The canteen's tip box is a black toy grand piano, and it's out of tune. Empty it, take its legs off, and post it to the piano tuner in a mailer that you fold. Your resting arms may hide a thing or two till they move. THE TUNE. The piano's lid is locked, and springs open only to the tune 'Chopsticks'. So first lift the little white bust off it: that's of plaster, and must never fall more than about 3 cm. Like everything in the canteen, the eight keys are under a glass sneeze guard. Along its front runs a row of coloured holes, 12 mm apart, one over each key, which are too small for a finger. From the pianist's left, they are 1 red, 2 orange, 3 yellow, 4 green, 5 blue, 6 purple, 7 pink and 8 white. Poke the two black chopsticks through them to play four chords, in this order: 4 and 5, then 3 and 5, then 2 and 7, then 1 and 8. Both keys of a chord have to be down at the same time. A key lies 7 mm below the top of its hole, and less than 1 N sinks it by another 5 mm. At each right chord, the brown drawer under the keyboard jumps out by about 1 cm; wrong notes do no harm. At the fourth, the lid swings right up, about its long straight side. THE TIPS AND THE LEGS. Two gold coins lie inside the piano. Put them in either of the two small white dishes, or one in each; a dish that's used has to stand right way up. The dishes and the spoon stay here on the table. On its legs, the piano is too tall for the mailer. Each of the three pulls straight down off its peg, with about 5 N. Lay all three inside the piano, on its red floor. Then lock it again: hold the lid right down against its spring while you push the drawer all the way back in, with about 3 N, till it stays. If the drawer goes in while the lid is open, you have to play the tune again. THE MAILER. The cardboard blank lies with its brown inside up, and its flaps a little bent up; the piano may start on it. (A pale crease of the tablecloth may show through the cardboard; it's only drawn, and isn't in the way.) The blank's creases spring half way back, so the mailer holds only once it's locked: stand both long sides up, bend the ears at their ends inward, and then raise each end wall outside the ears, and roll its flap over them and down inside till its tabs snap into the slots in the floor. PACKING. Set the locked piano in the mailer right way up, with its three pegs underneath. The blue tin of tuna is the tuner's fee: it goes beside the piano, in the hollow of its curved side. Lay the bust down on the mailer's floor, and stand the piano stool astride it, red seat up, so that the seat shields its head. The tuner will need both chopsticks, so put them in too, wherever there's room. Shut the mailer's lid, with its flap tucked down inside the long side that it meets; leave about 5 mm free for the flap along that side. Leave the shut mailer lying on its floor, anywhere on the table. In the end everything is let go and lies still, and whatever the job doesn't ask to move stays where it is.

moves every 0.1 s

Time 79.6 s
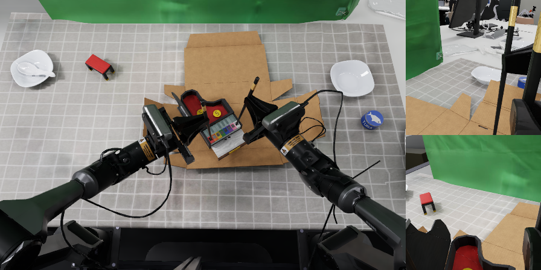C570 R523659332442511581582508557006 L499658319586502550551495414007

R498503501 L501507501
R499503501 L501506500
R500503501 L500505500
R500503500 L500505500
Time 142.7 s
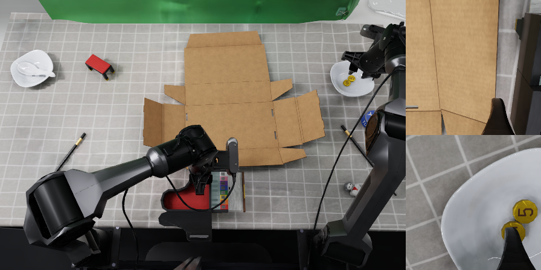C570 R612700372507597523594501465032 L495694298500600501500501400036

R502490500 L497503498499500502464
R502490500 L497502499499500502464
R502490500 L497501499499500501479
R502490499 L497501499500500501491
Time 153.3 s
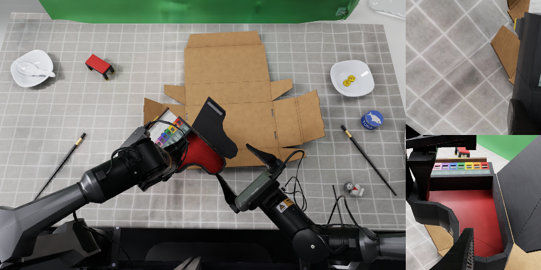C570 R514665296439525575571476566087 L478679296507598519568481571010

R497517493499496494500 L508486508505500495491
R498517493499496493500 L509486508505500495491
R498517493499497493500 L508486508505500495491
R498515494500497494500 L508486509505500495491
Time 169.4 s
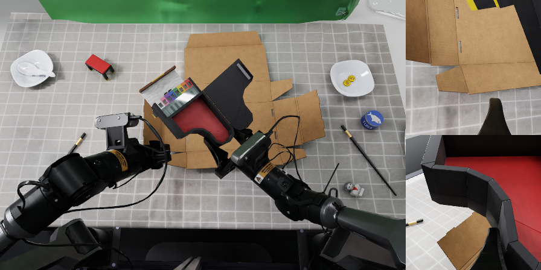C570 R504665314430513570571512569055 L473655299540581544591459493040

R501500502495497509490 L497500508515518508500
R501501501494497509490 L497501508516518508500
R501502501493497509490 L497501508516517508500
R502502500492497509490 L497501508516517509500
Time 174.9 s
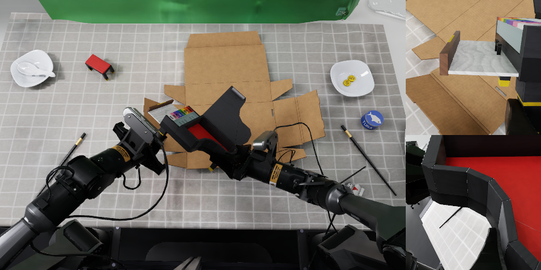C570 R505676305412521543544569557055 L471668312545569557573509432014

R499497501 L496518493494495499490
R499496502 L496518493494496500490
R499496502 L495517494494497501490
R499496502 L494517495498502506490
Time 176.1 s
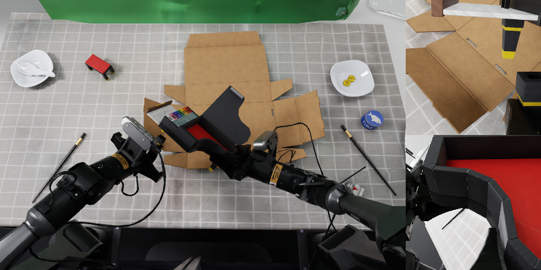C570 R505676305412520543543570557055 L468676309542573554575506434014

hold
hold
hold
hold
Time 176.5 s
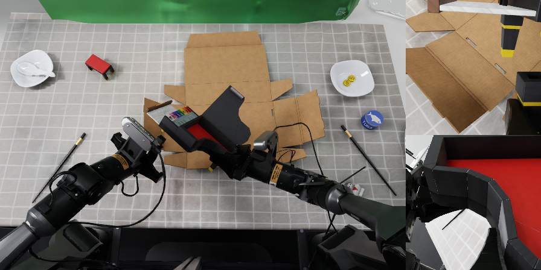C570 R505675305412519543543570557055 L468676308542573554574507433014

hold
hold
hold
R500502500
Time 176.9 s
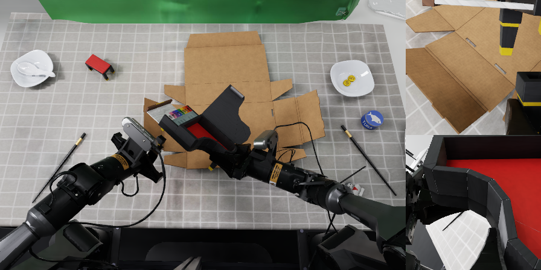C570 R505675305412519543543570557055 L468676308542573554574507433014

hold
hold
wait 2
R496503501505498495490 L495496493498500502490
R492504503510497490490 L490493487496500503490
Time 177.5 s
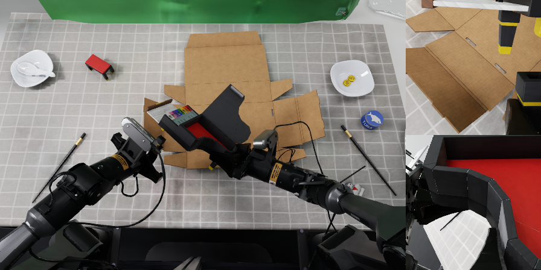C570 R504675306412521543545568559055 L468676308541574554574507433014

R490505504514496486490 L485488482494499505490
R489507504516495484490 L483484480493499506490
R489507504516495484490 L484481481491499507490
R489506504517495484490 L486481482491500507490
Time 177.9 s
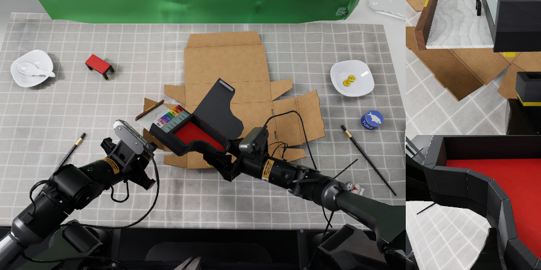C570 R501677307414528542550548572055 L463671302537580547574505433014

R489507504516495485490 L491480486491500507490
R489507504516495484490 L495480490491500507490
R489507504515494484490 L502482497492501506490
R489507503515494484490 L507485502492501506490
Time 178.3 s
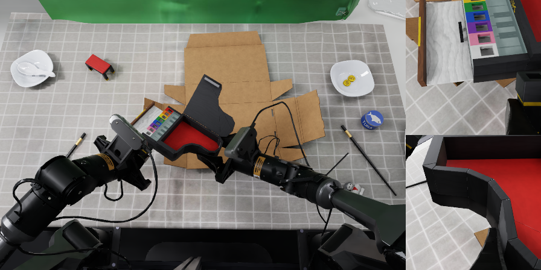C570 R498677309416534542551525582055 L463664300533585541574504432014

R489507502515494484490 L514492509493501505490
R489507501515493484490 L518495513493502505490
R491507501513494486490 L519501514494501504490
R493506501511495488490 L517504512495501503490
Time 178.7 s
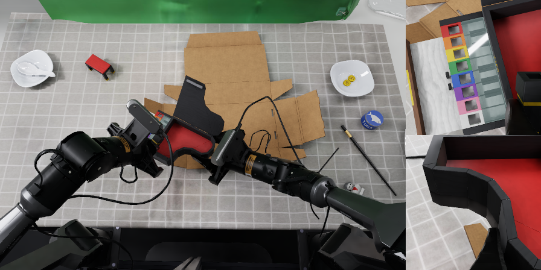C570 R495678309418539542547504588055 L468663304529589534572503431014

R494506501508496490490 L515506509496501502490
R495505501506497492490 L512502508497501501490
R495505501505497493490 L511502506
R495504500504497494490 L509502505
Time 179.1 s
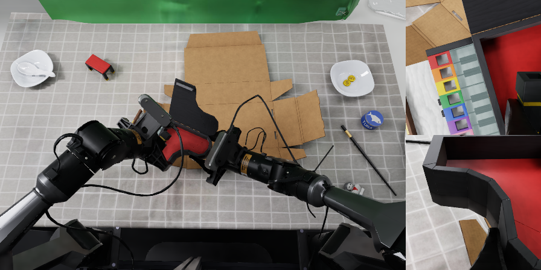C570 R493678309420543542543491590055 L472666307527592530572502430014

R496504500504498494490 L508503505499500501490
R496504499504498494490 L508503505
R496505499505497493490 L508503505
R496504500504498494490 L507502505500500500490
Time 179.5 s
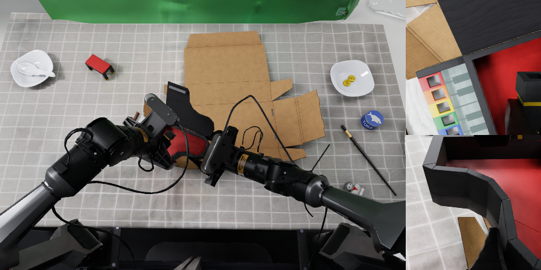C570 R492678309421545542539484591055 L474667308526592529571502430014

R497504500502499496490 L505500504
R499504500 L503498503
R499504501 L502497502
R499504501 L502497501
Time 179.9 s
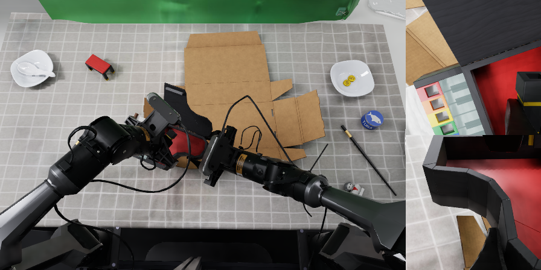C570 R492678309422546542537480591055 L474668309526592529571502430014

R499504501 L502497501
R500504500 L502497501
R500504500 L502497501
R500503500 L502497501
R499503500 L502498501
R500503500 L501498501
R499503500
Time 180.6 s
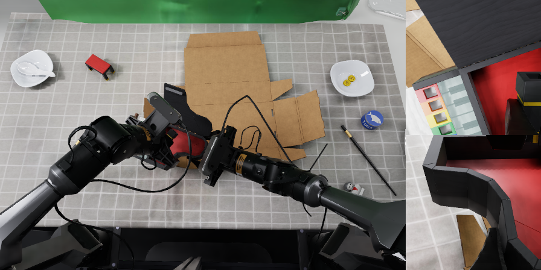C570 R491678309422547542537480591055 L475667309527592529571501430014

R499502500
R500502500
R500502500
R500502500
R499502500
R500502500
R500502500
R500502500 L501509499499501500490
R499502500 L503516498
R499502500 L503521499
R500502500 L503522501500501499490
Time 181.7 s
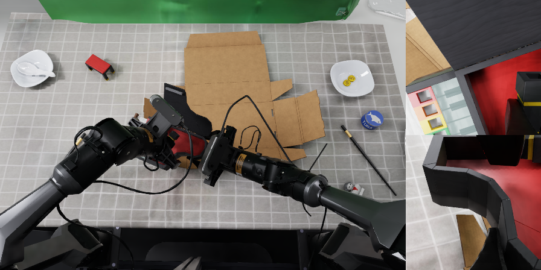C570 R491678309422547542537480591055 L476670309526592528571501430014

L503518501
L503514501
L502509500500501499514
L501505500500501499511
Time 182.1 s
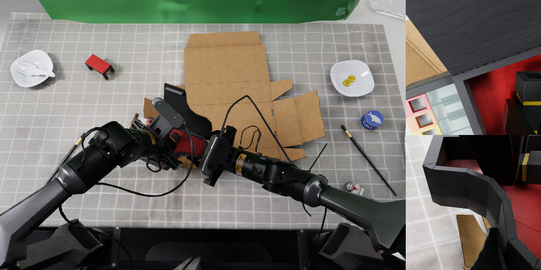C570 R491678309422547542538480591055 L476675309527592529571501430020

L500503499499501500507
L500503499
L500503499
L500503499
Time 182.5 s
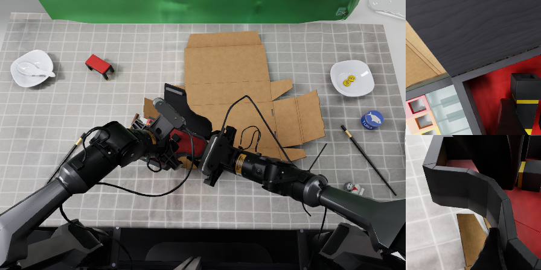C570 R492679309423547542538481591055 L477675309527592529571501429024

L498492497
L496482496
L495474495
L494470494
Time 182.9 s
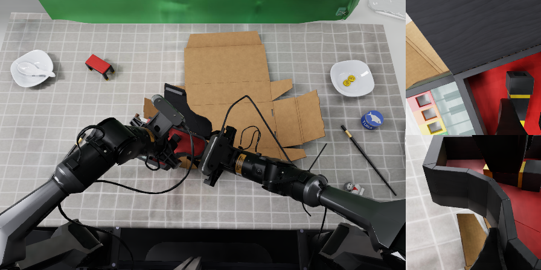C570 R492679309423547542538481591055 L476671309527592528570501429024

R498496501495503505490 L498472490501501496500
R496492502490507509490 L502475487503502493500
R495488503486509513490 L506478483505503490500
R494485504484510516490 L509479480506504488500
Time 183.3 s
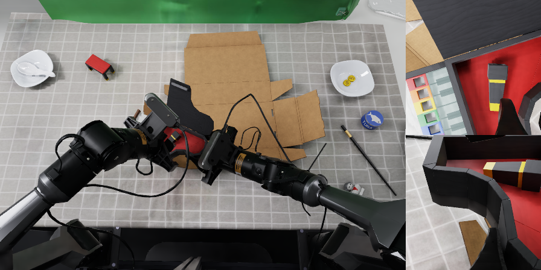C570 R491678310422546543545493589055 L477662306534589532569500427024

R494484504484510517490 L508483479507505487517
R494483504484510517490 L507487480507504486517
R494482504484510517490 L504493484508503487509
R494481505484509518490 L502498487508503488500
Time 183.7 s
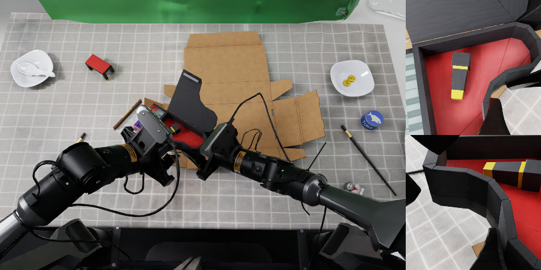C570 R489675311420541545555518582055 L478658300546581537565497424040

R495481505485509518490 L500503492509501490500
R495480505485509518490 L499506496509500491500
R496480506485509518490 L498509502510500492500
R496480505486508517490 L497510506511499494500
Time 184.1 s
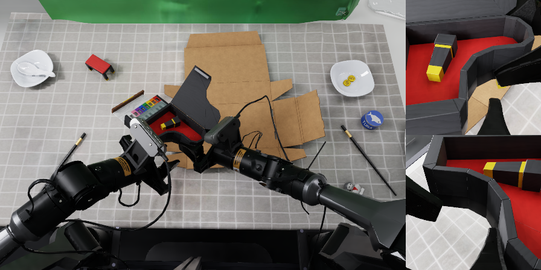C570 R488671312419535547558542570055 L478661298554572543565497424040

R497483504491505513490 L498507506509499496500
R497484504492505512490 L498504508508499497500
R498484504493505512490 L499503508507499497500
R498483504493505512490 L499504508507499496500
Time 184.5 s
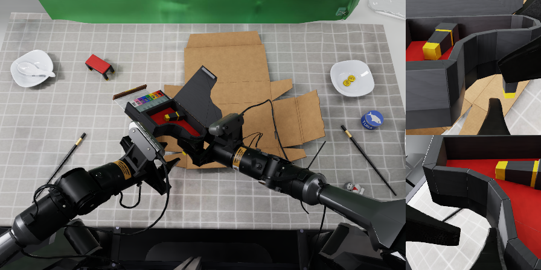C570 R487668313419532549558556559055 L478663300556567549565500424040

R498482503493504512490 L501503509507499497500
R498482503493504512490 L502501509507499497500
R497482503493504512490 L503499509506499497500
R498483503496503510490 L502500508504499497500
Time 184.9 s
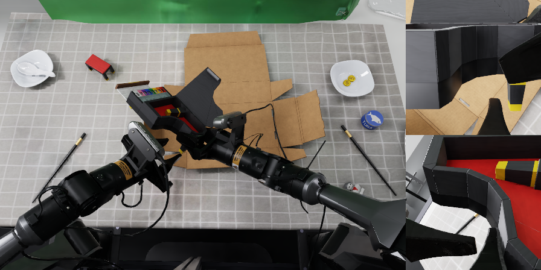C570 R487667314419529550555567550055 L479663303558562553566503425040

R498485502499501507490 L501501505503500498500
R499487501501500505490 L499501503
R499489500503500503490 L499502502
R499489500504499503490 L498502501
